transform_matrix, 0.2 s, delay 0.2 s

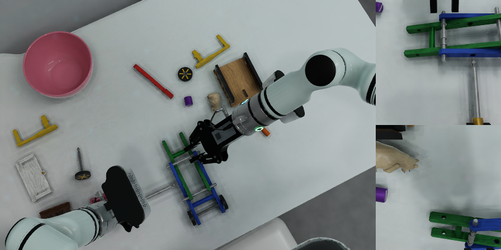R 303 -48 64, 5 69 -72, -100 3 -3, 18. L 273 101 27, 7 -36 -93, -100 2 -8, 11. Camera 171 35 949, 21 -11 -97, -47 -88 0
right matrix: -0.002 -0.999 0.046 0.303 -0.721 0.033 0.692 -0.048 -0.693 -0.032 -0.721 0.064; gripper: 0.018
left matrix: -0.049 -0.996 0.072 0.273 -0.932 0.020 -0.362 0.101 0.360 -0.085 -0.929 0.027; gripper: 0.011

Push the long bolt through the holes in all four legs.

right matrix: 0.024 -0.997 0.070 0.304 -0.710 0.032 0.704 -0.038 -0.704 -0.067 -0.707 0.043; gripper: 0.014
left matrix: -0.048 -0.996 0.072 0.273 -0.931 0.019 -0.364 0.101 0.361 -0.085 -0.929 0.027; gripper: 0.000
